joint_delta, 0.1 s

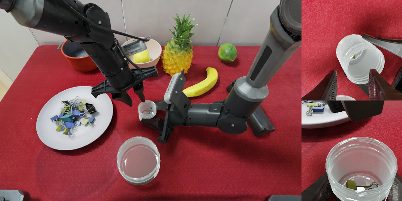R joints 29 131 -34 -41 -64 -3, 265 -8 26, 30 85 -44, 94 -33 -1, 51. L joints -36 110 -65 -23 39 -30, 271 27 90, 2 -31 -95, 15 -94 31, 29. Camera -2 -22 458, 59 2 -81, 2 -100 -1

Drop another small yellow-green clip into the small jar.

R500500500500500500496 L535469530552519616499
